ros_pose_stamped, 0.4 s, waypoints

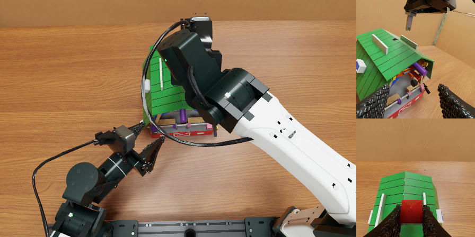R 396 -4 324, 82 2 -57, 2 -100 0, 22. L 236 96 238, 74 -67 -8, -64 -73 24, 59. Camera 67 33 789, 35 0 -94, -2 -100 0
right_pose: {position: {x: 0.3958, y: -0.0040, z: 0.3244}, orientation: {x: -0.885, y: -0.010, z: -0.466, w: 0.007}}
right_gripper: {position: 0.0218}
left_pose: {position: {x: 0.2365, y: 0.0964, z: 0.2377}, orientation: {x: 0.714, y: -0.180, z: 0.596, w: 0.320}}
left_gripper: {position: 0.0594}

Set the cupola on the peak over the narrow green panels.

right_pose: {position: {x: 0.3990, y: 0.0179, z: 0.3204}, orientation: {x: -0.869, y: -0.024, z: -0.495, w: 0.006}}
right_gripper: {position: 0.0084}
left_pose: {position: {x: 0.2365, y: 0.0965, z: 0.2377}, orientation: {x: 0.715, y: -0.179, z: 0.596, w: 0.320}}
left_gripper: {position: 0.0598}
